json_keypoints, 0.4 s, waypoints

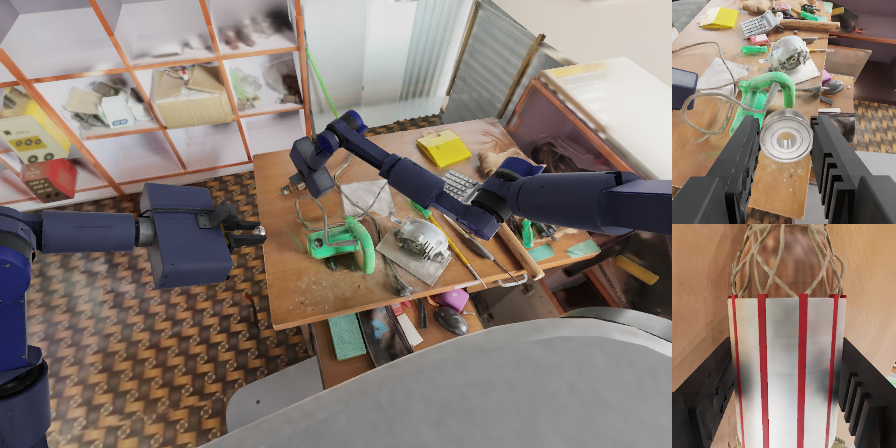R 676 -185 38, 46 11 -88, 86 18 48, 38. L 344 -13 333, 6 -82 -57, -100 -7 0, 21. Base. Head -22 56. Camera 44 -29 765, 52 -21 -83, -38 -93 0
{"right": {"points": [620.3, -198.0, 143.9, 651.2, -190.0, 24.7, 700.9, -179.8, 52.2]}, "left": {"points": [337.2, 85.2, 402.1, 323.6, -14.3, 333.2, 364.6, -11.4, 333.2]}, "base": [0.0, 0.0, 0.000], "head": [-0.384, 0.979]}

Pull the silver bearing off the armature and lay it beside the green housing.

{"right": {"points": [621.3, -197.2, 140.1, 668.2, -186.1, 29.7, 685.5, -182.5, 39.3]}, "left": {"points": [337.1, 85.2, 402.2, 334.1, -13.6, 333.4, 354.1, -12.2, 333.4]}, "head": [-0.384, 0.977]}
